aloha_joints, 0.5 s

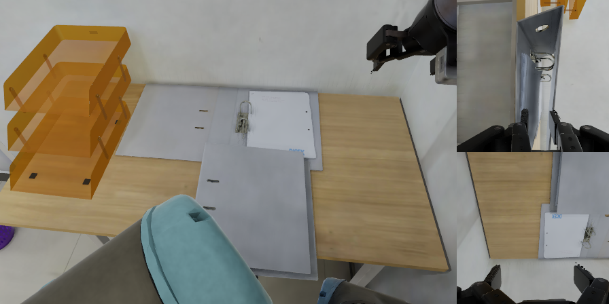R joints 75 -125 112 -105 -84 -11, 383 -237 428, 48 -1 -88, 2 100 0, 87. L joints -45 -61 135 -84 -50 -83, 124 -3 38, 99 9 -13, 13 1 99, 28. Camera -88 0 774, 62 9 -78, 9 -99 -5
[-0.778, -1.063, 2.350, -1.474, -0.879, -1.442, 0.32, 1.315, -2.181, 1.948, -1.838, -1.461, -0.194, 0.99]

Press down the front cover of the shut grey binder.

[-0.776, -0.841, 2.287, -1.464, -0.867, -1.552, 0.32, 1.315, -2.181, 1.948, -1.838, -1.461, -0.194, 1.00]
